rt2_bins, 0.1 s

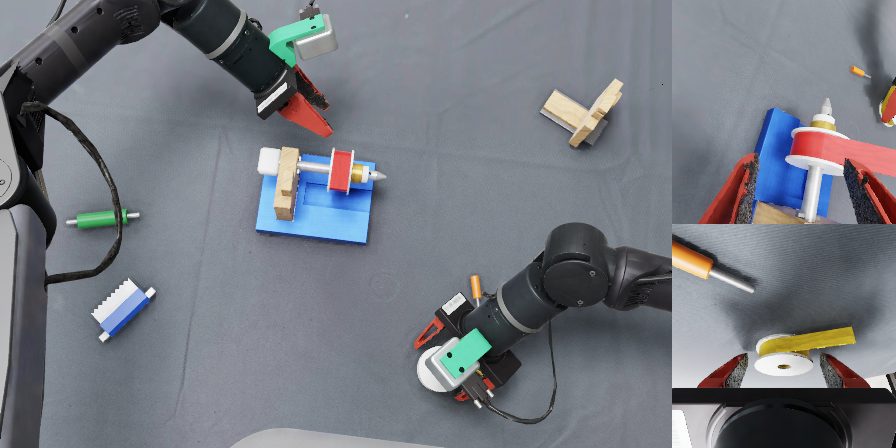R 250 -86 15, -45 46 -77, -72 -70 1, 71. L 515 90 115, -29 -69 -66, -81 -19 55, 46. Camera 206 41 921, 22 2 -97, 9 -100 0

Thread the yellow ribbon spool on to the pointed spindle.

0 129 127 133 128 128 128 67 128 128 128 128 128 128 135
